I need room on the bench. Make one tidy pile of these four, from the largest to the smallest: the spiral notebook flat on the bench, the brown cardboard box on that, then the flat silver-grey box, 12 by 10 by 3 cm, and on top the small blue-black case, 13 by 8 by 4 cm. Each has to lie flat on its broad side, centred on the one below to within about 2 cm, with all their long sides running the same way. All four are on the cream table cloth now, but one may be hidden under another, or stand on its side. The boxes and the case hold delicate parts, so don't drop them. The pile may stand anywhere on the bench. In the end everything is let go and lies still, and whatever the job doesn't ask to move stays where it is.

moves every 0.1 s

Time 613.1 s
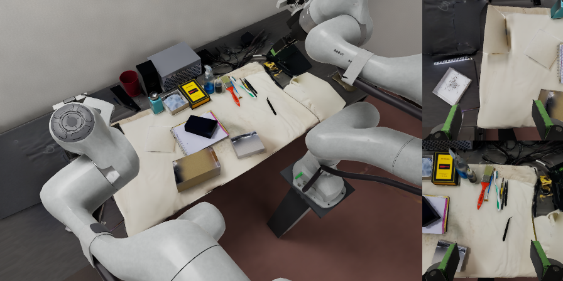C559 R562665449472587540580498560087e639624318 L419670348472588538581500558087e518623234

L507508508499498499500
L514515516498496498500
L525527529497493496500
L534535541497491494500
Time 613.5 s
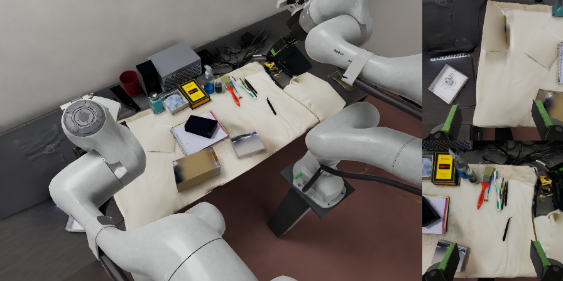C559 R562665449472587540580498560087e639624318 L423674351472589535579500562087e518622236

L541543550496489492500
L545548555495488491500
L546550558495488491500
L547551559495488490500
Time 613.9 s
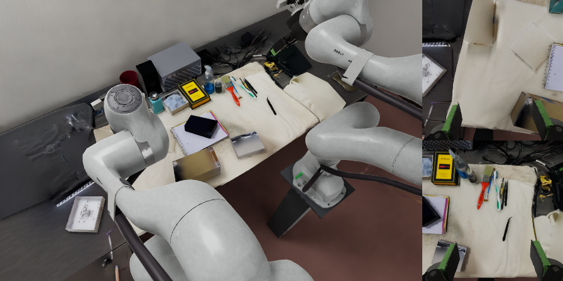C559 R562665449472587540580498560087e639624318 L436688365474593528571499571087e514614245

L547551560495487489500
L548549561494487489500
L548548563494487489500
L549548565494487488500
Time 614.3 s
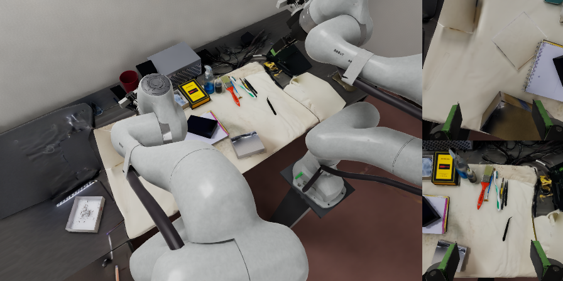C559 R562665449472587540580498560087e639624318 L450703379478596519561499579087e507604262

L547549565495486488500
L546550565495486488500
L545550565494486488500
L544550564494486489500
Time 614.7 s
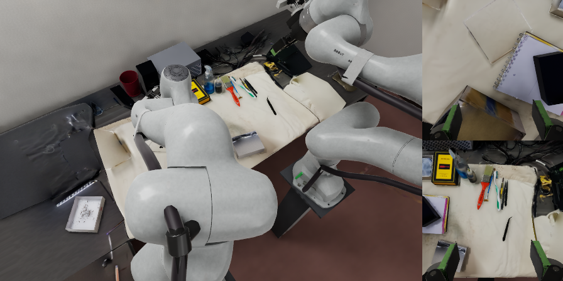C559 R562665449472587540580498560087e639624318 L465718394485598511549498587087e495598284

L544550565494486489500
L545550567495486488500
L546552567495487488500
L547553567494487488500
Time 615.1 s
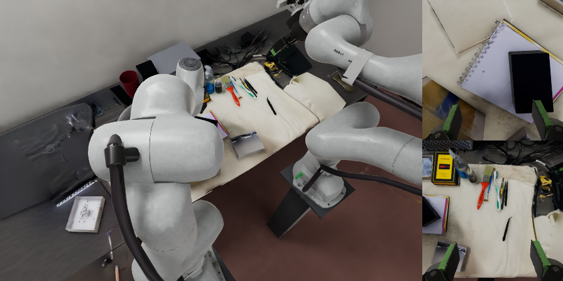C559 R562665449472587540580498560087e639624318 L478731411492600505537498593087e476601308

L540554556494489490500
L531553544494491493500
L516545529496494496500
L506536518497497500500
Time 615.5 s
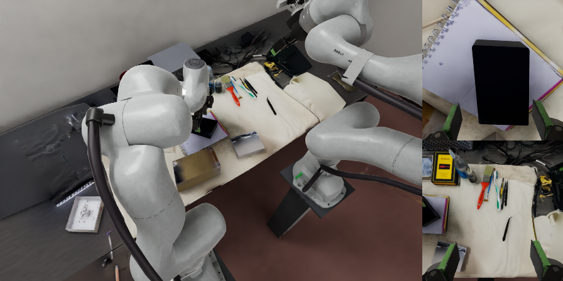C559 R562665449472587540580498560087e639624318 L488747421502600500529500596087e463613327

L499522512
L497512509
L497504508501499503500
L498500508502500503500
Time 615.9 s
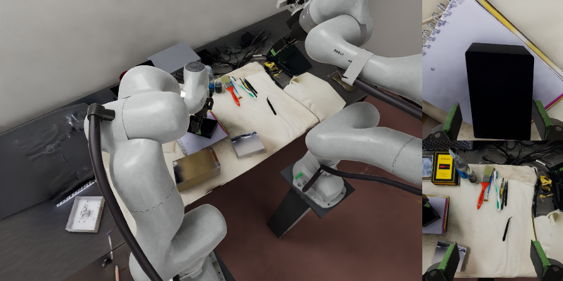C559 R562665449472587540580498560087e639624318 L488752422502600498528501596087e461616331

L498499508502500503500
L498499507502500502500
L498499507
L498499507
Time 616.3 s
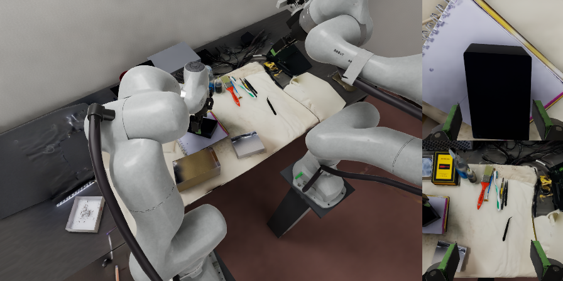C559 R562665449472587540580498560087e639624318 L488752423502600499528500596087e461616331

L498500506
L499500504
L500501502
hold
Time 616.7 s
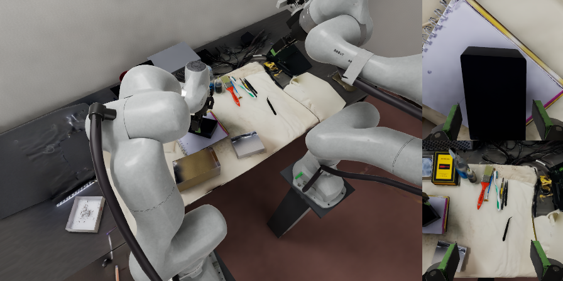C559 R562665449472587540580498560087e639624318 L488752424500600500528500596087e462616331

hold
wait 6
L500500501
L501501503
L501504503
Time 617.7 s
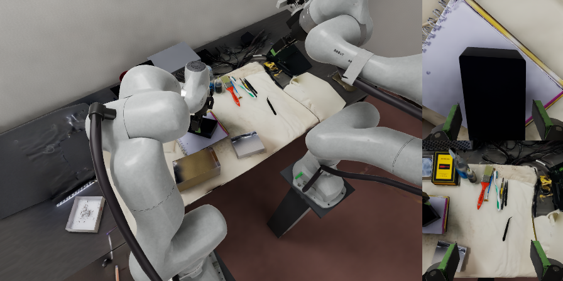C559 R562665449472587540580498560087e639624318 L488752424501600500528500596087e461617332

L502508503
L502511503
L502512503
L501513501
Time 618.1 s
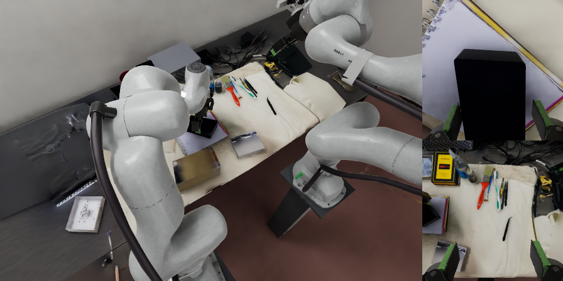C559 R562665449472587540580498560087e639624318 L488755425501600500528500596087e461618334

L500512498
L500510497
L500507496
L500504497500500501491
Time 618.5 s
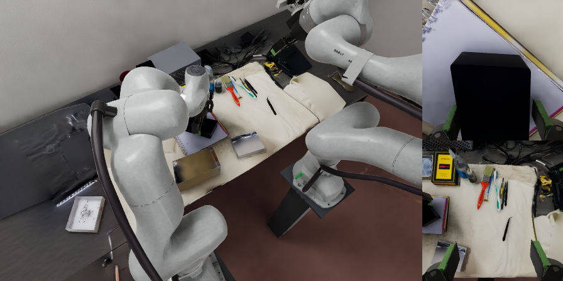C559 R562665449472587540580498560087e639624318 L488758425501600500528500596087e460620335

L500502497500500501491
L500500497500500501492
L501499498
L500499498
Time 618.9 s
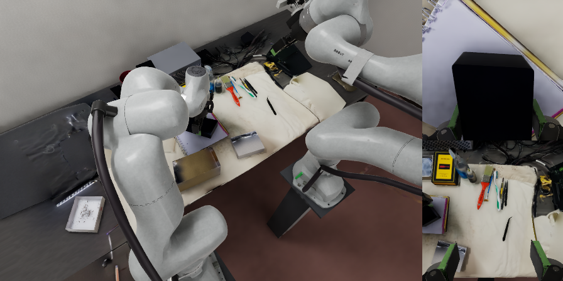C559 R562665449472587540580498560087e639624318 L488758424501600500528500596079e461620335

L500499498
L499499498
L499499498
L499499498
L499498498
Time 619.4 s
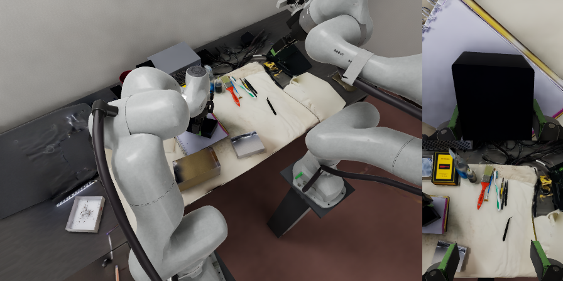C559 R562665449472587540580498560087e639624318 L488759424500600500528500596079e461620335

L499498498500500500480
L500498498500500500480
L500498498500500500481
L499499497500500500483
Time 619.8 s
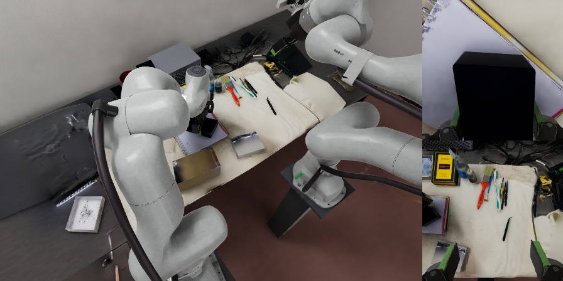C559 R562665449472587540580498560087e639624318 L488759425501600500528500596076e461620335

L499499497500500500483
L499499497500500500483
L499499497
L499499497
L499499497
L499499498
hold
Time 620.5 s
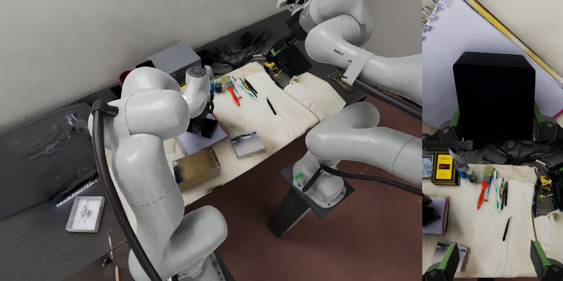C559 R562665449472587540580498560087e639624318 L488759424500600500528500596076e461620335

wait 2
L500498501
L500498501
L500499501
L500499501
L501499501
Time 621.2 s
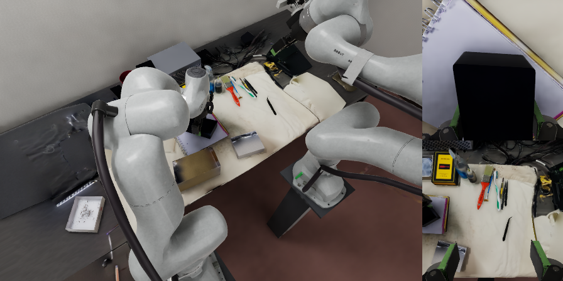C559 R562665449472587540580498560087e639624318 L487758424500600500528500596076e461619335

L502499501
L502499501
L502499501
L502499501
L502499501
L502499501
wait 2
L500491501
L500482500
L489473492499496500490
L476466481499493501490
L457469465498488501490
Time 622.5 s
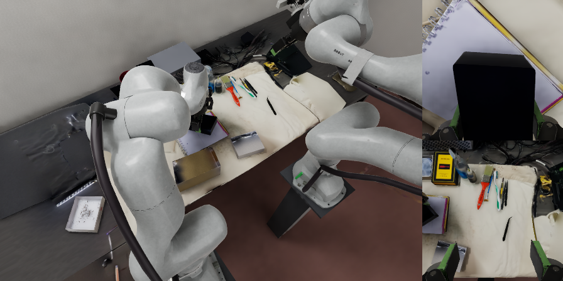C559 R562665449472587540580498560087e639624318 L486752424502600501522499598076e462615330

L443474451498484501490
L434481442498481501490
L433487439499479501490
L435493441500479501490
